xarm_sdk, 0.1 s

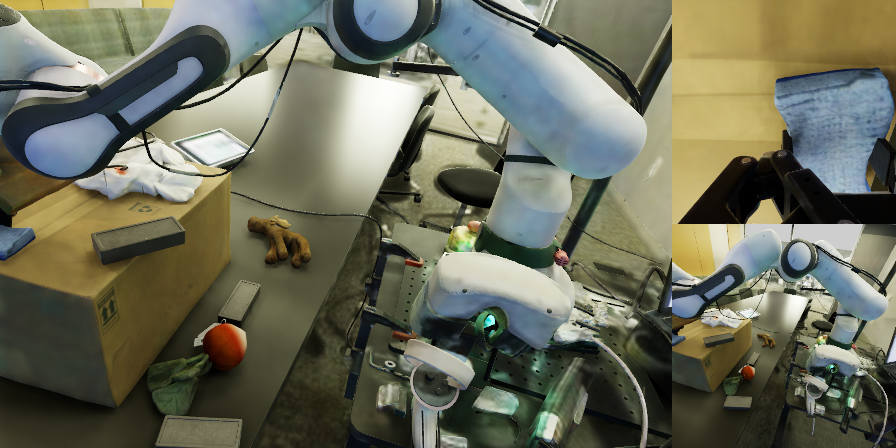R 783 308 274, 34 2 -94, -6 100 0, 56. Camera 190 656 678, 16 -84 -52, -95 -27 15
arm.set_servo_cartesian([782.7, 307.7, 273.6, -179.8, 20.0, -176.7])
arm.set_gripper_position(521)

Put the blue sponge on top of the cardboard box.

arm.set_servo_cartesian([781.7, 307.3, 273.2, -180.3, 19.5, -176.8])
arm.set_gripper_position(715)
